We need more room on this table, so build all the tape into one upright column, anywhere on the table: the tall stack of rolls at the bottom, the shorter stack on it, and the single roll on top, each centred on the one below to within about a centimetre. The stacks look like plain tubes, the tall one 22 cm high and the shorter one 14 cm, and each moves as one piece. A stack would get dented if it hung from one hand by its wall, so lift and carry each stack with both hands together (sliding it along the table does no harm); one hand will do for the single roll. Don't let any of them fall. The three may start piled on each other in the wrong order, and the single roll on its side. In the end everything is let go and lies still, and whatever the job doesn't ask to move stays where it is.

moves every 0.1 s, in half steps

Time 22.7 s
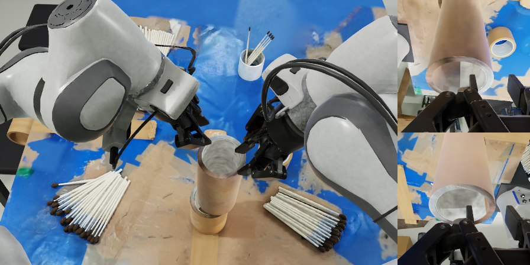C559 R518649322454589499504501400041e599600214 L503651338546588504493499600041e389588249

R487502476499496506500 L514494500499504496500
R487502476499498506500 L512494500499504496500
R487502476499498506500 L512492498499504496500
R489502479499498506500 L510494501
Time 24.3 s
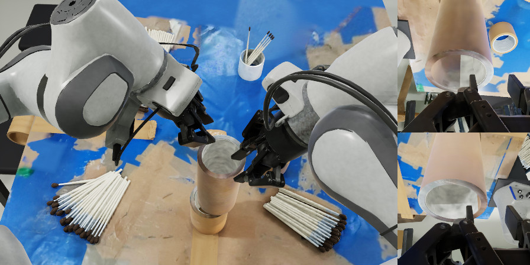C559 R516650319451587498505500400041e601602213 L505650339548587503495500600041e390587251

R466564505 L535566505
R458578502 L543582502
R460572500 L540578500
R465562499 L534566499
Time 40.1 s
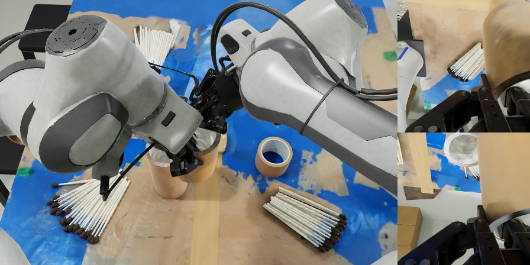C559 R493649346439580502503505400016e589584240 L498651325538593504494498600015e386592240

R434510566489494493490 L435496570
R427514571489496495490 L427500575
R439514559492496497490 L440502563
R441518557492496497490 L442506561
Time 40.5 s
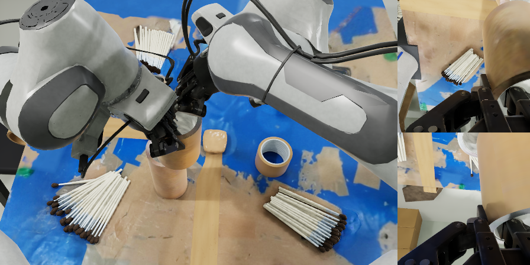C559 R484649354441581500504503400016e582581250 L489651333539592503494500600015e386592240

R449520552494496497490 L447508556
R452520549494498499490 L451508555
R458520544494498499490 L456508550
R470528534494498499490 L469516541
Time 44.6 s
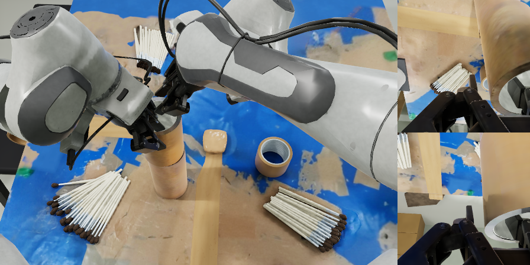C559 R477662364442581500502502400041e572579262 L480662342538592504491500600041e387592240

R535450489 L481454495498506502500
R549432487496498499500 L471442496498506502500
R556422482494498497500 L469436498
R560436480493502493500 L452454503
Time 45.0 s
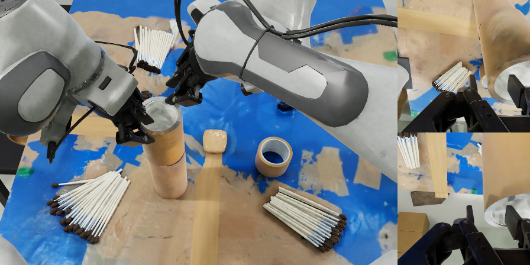C559 R485653365442581503499504400040e576580258 L474652341537593504490499600041e385594236

R564454479493504491500 L438470504498506502500
R556472478490504489500 L438486506498506502500
R560494478490506489500 L432496507498508500500
R563510477490508487500 L428502508498510500500
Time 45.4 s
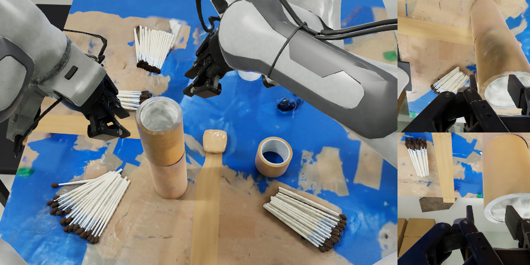C559 R495648365445584507493504400040e580580252 L462648341536593505488500599041e382598231

R567520475490510487500 L424506508498512500500
R571536472490512485500 L420508509500512500500
R573548472490512485500 L418508509500512500500
R573558472490514485500 L420508509500512498500
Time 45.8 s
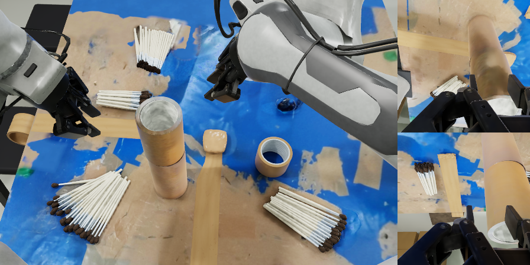C559 R506652365451587510485503401040e582581248 L448648341536593505487500599041e381601227

R569566474490514485500 L449508509500512498500
R566572479492516485500 L479508509500512498500
R562574483494516485500 L503510508500514500500
R558578484494518485500 L513512508498514502500
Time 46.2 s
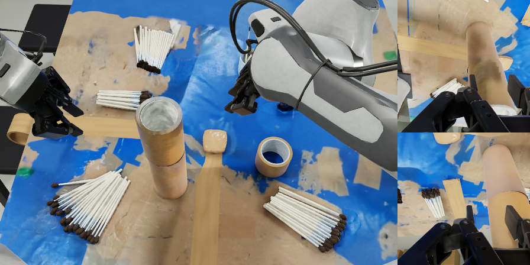C559 R518662364458590512475501403040e582582244 L442647341537593505487499599041e380604225

R556580484494518485500 L513512508498514502500
R554580484492518485500 L516512510498514502500
R555582486492518485500 L516512510498510502500
R555584486492518485500 L514508510498508500500
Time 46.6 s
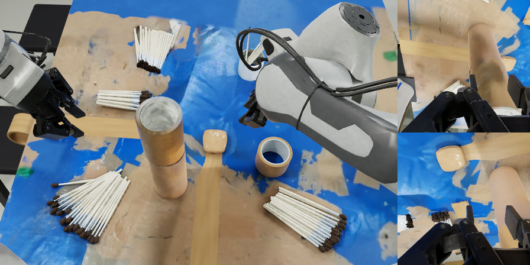C559 R527673363465593514465501406040e581582243 L442649341536593503492500600041e381603226

R553586489492518483500 L511502509
R549590491490518483500 L507496509
R548592493490520483500 L505494507
R546594496488520484500 L503494504
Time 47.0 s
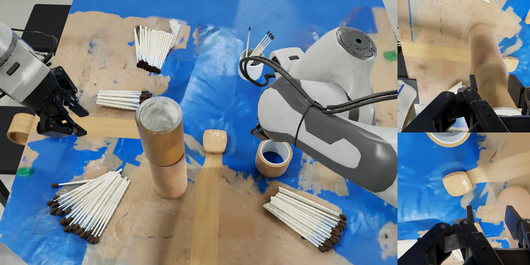C559 R535685362473595515456502410040e579582244 L443649342536593502494500600041e381601228

R546598498488520484500 L502496502
R544602498486518484500
R542602498486518486500 L504500497
R540606499486518486500 L503500495
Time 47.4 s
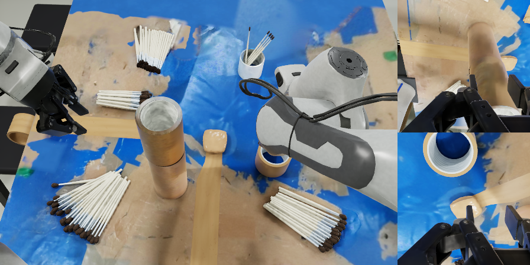C559 R542697361480597515446502416040e575580249 L443649343536593503493500600041e381601228

R536606499486520486500 L503500495
R532602500486518486500 L501500496
R522580499486514488500 L501502496
R514572500486510490500
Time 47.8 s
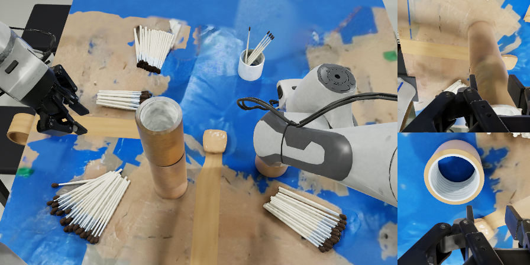C559 R546709361486598513439502421040e572579258 L444649343537593502493500600041e381601228

R510562501489508491500
R506558501489508493500 L499502496
R506554501489506493500 L500502498
R504548499489506495500
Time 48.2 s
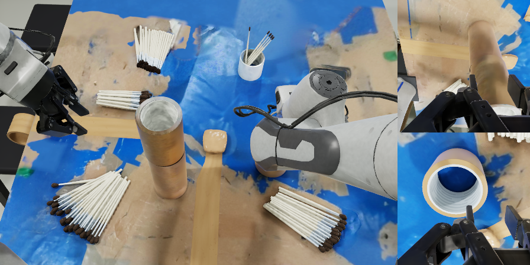C559 R548715361489599511436502423040e570579264 L444649342537593503493500600041e380601228

R504544499491504495500
R504540501491504495500
R502538500491502495500
R502536500491502495500
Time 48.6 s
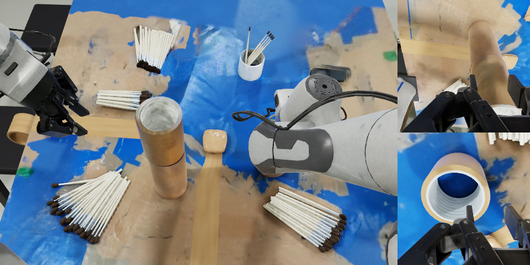C559 R548719361491599511434502425040e569580267 L444649342537593503493500600041e380601228

R502534500491502495500
R502528500492502497500
R502524500492502497500
R500520500492500499500
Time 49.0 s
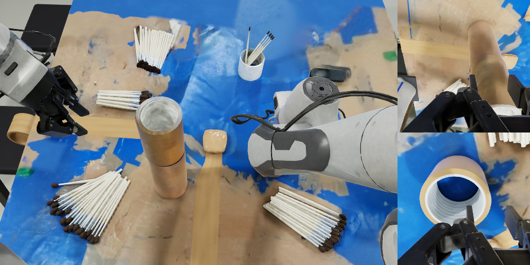C559 R548721361492599510433502426040e568580269 L444649342537593503493500600041e380601228

R500516502492500499500
R498516502492500499500
R498516502492500499500
R498514502492500499500
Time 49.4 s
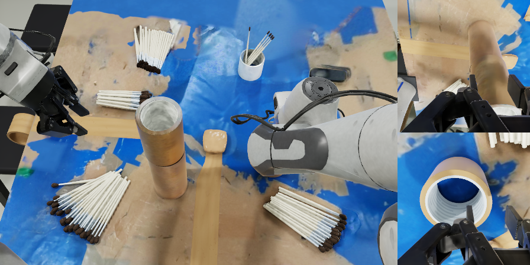C559 R549722361492599510433502426040e568580270 L444649342537593503493500600041e380601228

R498510500494500499500
R498506498
hold
R497496496
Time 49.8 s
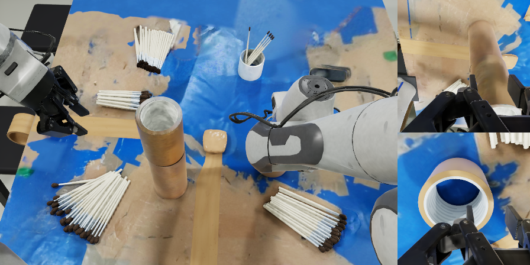C559 R548724362493599507433500425040e567581273 L444649342537593503493500600041e380601228

R499496496
R499496496
R499496496
R499496496
R499496496
R499496496
R499496496
R499496496
R499496496
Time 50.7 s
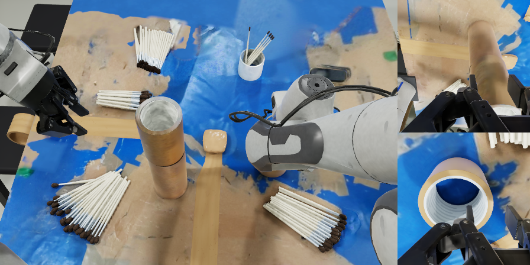C559 R548723362493599507433500426040e567580273 L444649342537593503493500600041e380601228

R499498496
R499500496
R499500496
hold
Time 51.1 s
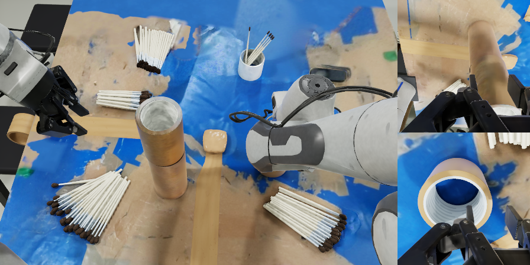C559 R548723361493599507433500426040e567580272 L444649342537593503493500600041e380601228

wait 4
R496522503
R492544503
R491562505
R489574512
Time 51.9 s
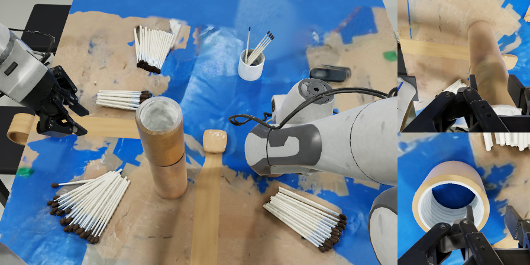C559 R548726360492599507432499427040e566581275 L444649342537593503493500600041e380601228

R492576515
R494572517
R497552519502494500500
R499534520502494500500
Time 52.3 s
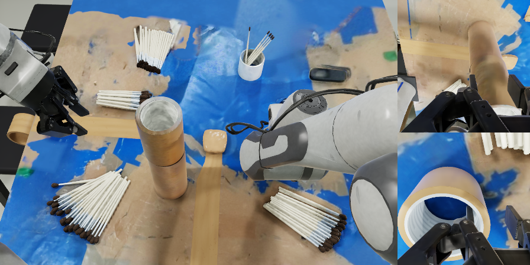C559 R547734359492600506431499427040e564583282 L444649342537593503493500600041e380601228

R497516523504494499500
R497504523504494499500
R499504520504494499460
R498504518504494499460
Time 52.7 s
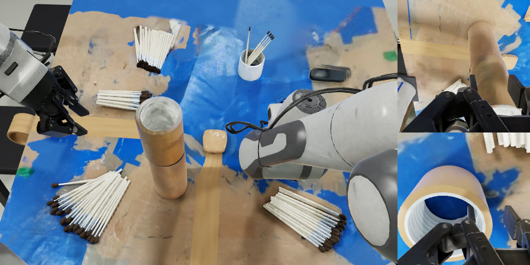C559 R547734360492599506431499427033e564583283 L444649342537593503493500600041e381601228

R498506516504494497463
R500506516504494497473
R500506516502494498482
R500508514502494498487
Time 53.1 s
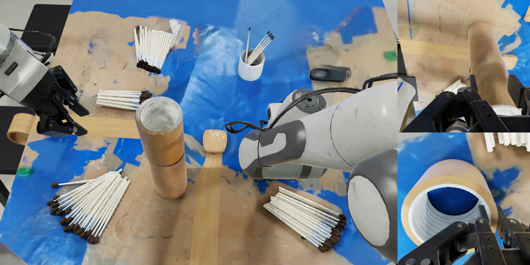C559 R547734360492599506432499427013e564583283 L444649343537593503493500600041e381601228

R500508514502494498487
R502508514502494498487
R504506512
R505506507
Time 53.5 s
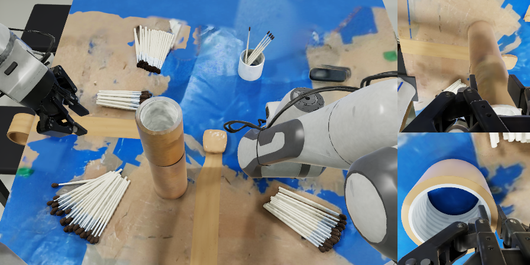C559 R546734362492599507433500425013e564583284 L444649343537593503493500600041e381601228

R505506503
R504506499
R504470497
R504434497
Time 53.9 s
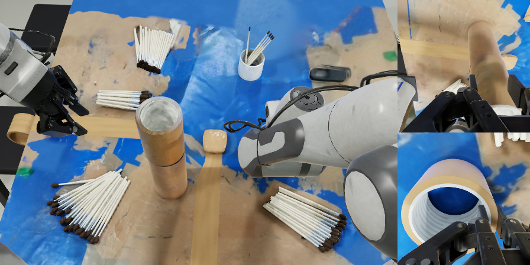C559 R547734363493599507435501424013e564583283 L444649343537593503493500600041e381601228

R501388496
R495346491
R488318484501506504490
R489354477501506504490
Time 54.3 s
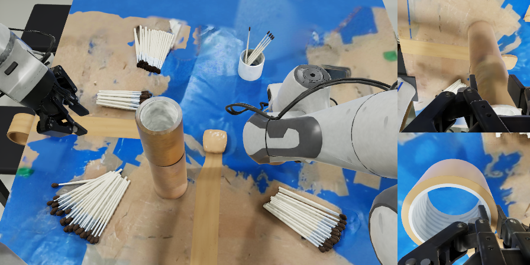C559 R546718366493599507436501423013e567580272 L444649343537593503493500600041e381601228

R490356471500506502490
R487358465498506500490
R481344468496506499490
R470332470498506500490
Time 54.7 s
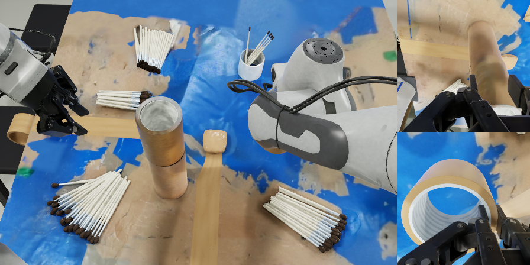C559 R544699365492599507435500424013e571580257 L444649343537593503493500600041e381601228

R461326469498506500490
R453328464500506498490
R448334463498506498490
R440340460498506498490
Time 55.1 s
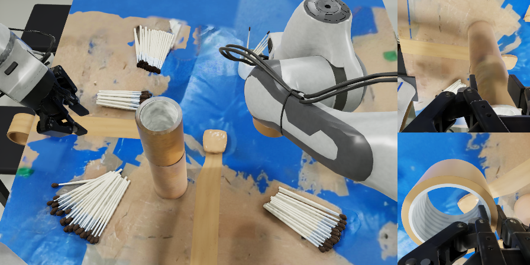C559 R537676363491599508435500424013e573581246 L444649343537593503493500600041e381601228

R434346459498506498490
R424354458498506498490
R413360457496506499490
R401368453496506499490
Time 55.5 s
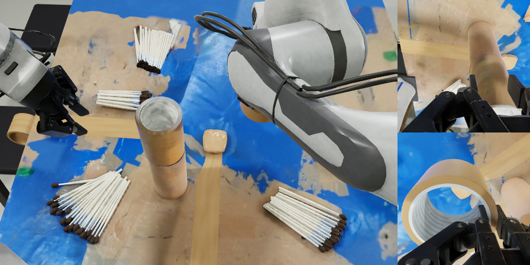C559 R526655360492599509435502424013e573581242 L444649343537593503493500600041e381601228

R390376452496506499490
R391398454494506501490
R395418456492506501490
R401436459492506501490
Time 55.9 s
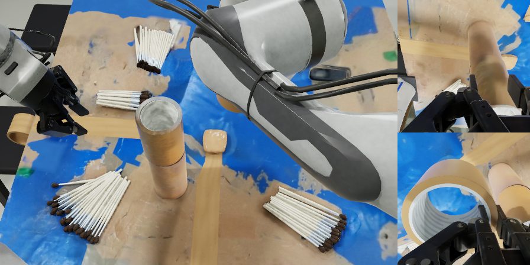C559 R512641356493599511435503424013e572581243 L444649343537593503493500600041e381601228

R427456468490506501490
R425462466490506501490
R418464463490506501490
R405462459492504501490
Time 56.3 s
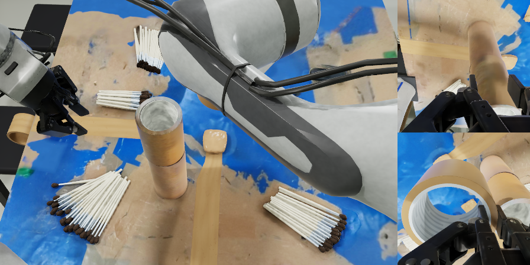C559 R502637355493599510435503424013e570580246 L444649343537593503493500600041e381601228

R422468460492504501490
R420472459492504501490
R418476459492506501490
R407478456492506501490
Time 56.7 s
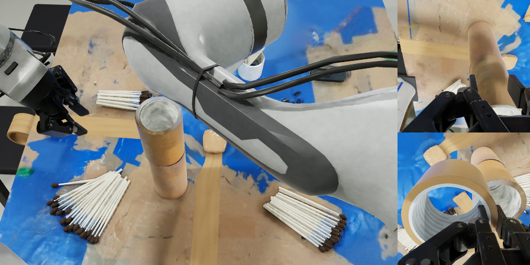C559 R490635353492599510435503424013e567580250 L444649343537593503493500600041e381601228

R424482458492506501490
R428488457492504501490
R436494460492504499490
R440496462494506499490
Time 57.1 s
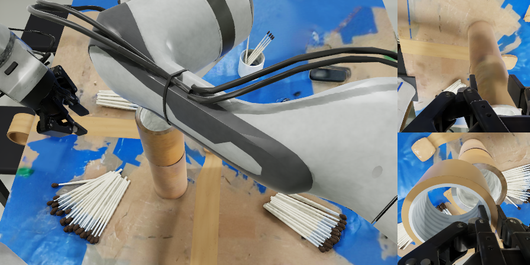C559 R480635350492599509435502424013e564580254 L444649343537593503493500600041e381601228

R445496465494506499490
R455494470496506499490
R470498474
R483502478
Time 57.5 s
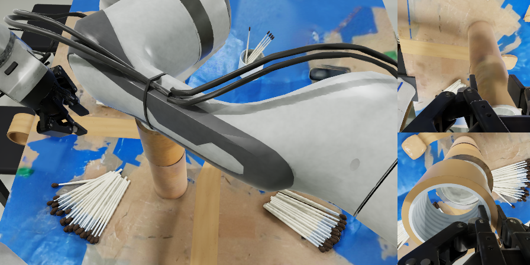C559 R473637348492599507435500424013e562580257 L444649343537593503493500600041e381601228

R489504479
R491506481
R489508481
R491512481
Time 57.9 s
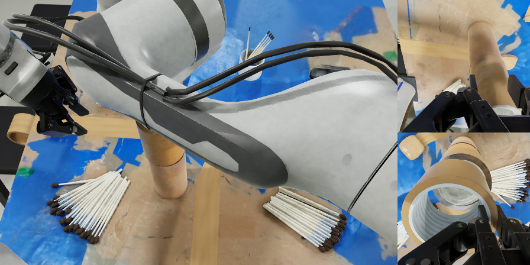C559 R472639348492599506435500424013e562580258 L444649343537593503493500600041e381601228

R493512479
R495508478
R497502478
R499496480
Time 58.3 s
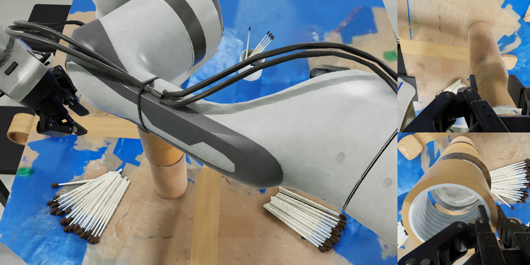C559 R472640348492599506435499424013e562580259 L444649343537593503493500600041e381601228

R499494480
R501494480
R502494482
R506494485
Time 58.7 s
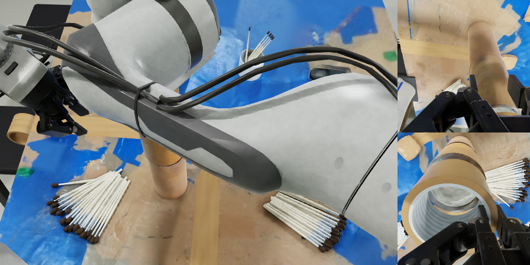C559 R470640346492599507434500425013e562580258 L444649343537593503493500600041e381601228

R509494491
R511498494
R510500499
R508502501
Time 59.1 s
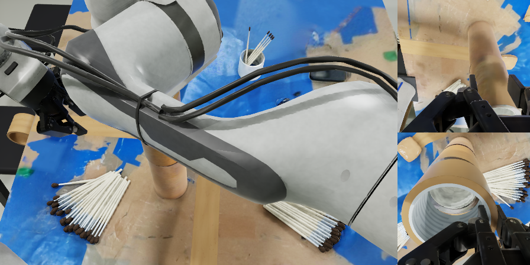C559 R471640345492599508433501426013e562580256 L444649343537593503493500600041e381601228

R505502503
R503500504
hold
hold
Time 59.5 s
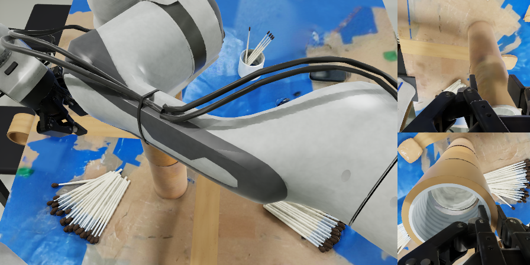C559 R472640345493599508433501426013e562580256 L444649343537593503493500600041e381601228

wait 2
R496506501
R494512503
R494514503
R495520505
R493522505
R493520507
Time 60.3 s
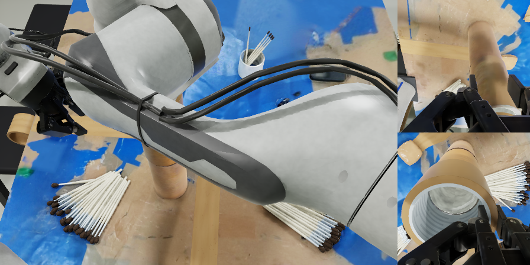C559 R472642345493600507433501426013e562580256 L444649343537593503493500600041e381601228

R491520507
R491520509
R491516509
R491512509
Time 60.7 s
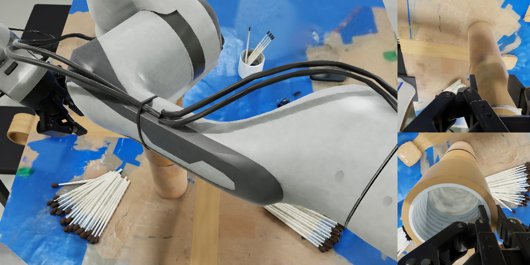C559 R472644345494600507433501426013e562580256 L444649343537593503493500600041e381601228

R489508510
R489506510
R491506507
R495506505
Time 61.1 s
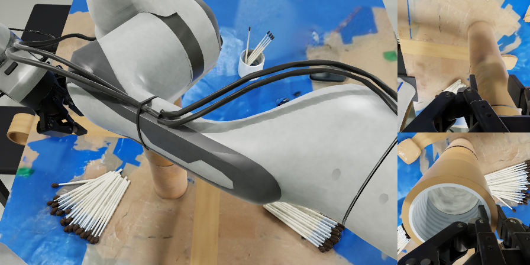C559 R471644346493599507433501426013e562580256 L444649343537593503493500600041e381601228

R496504503
hold
hold
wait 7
R500502500498500500527
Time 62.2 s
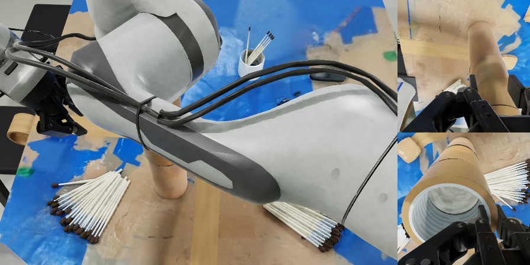C559 R471644346493599508433501426014e562580257 L444649343537593503493500600041e381601228

R500500500500500500527
R500500500500500500527
R502494500500500502517
R505460495500500502508
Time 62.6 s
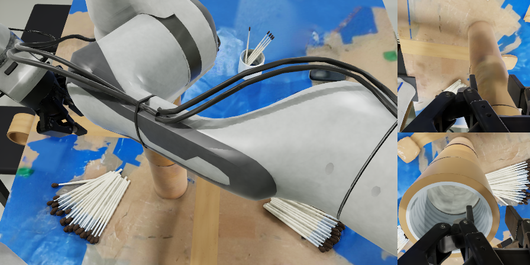C559 R470646346492599507433500426040e562580258 L444649343537593503493500600041e381601228

R511428490
R514408486
R524402481
R543408464
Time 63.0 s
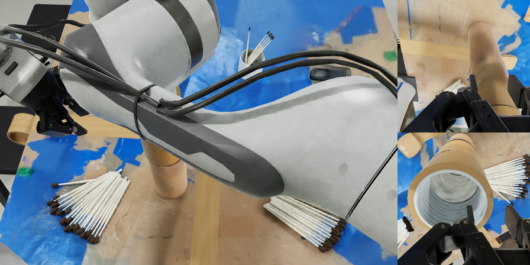C559 R470637346491599508433500426040e562580257 L444649343537593503493500600041e381601228

R558422452
R558438450
R557450446
R551462445
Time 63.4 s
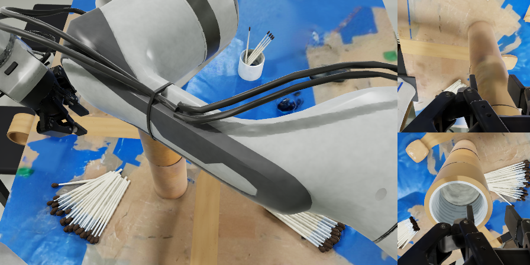C559 R476630343493599510433503426040e564580252 L444649343537593503493500600041e381601228

R549472445
R543478446494500503500
R539480448494500503500
R534482451494500503500
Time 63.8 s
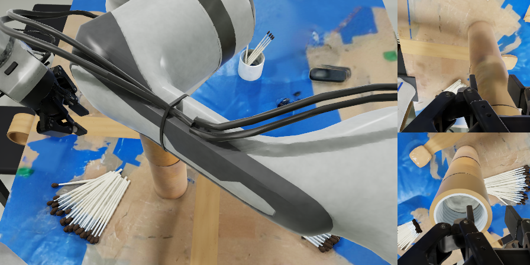C559 R480628340494599510433503426040e566580248 L444649343537593503493500600041e381601228

R532482453492500503500
R530482455492500503500
R530482455493500505500
R527482458493500505500
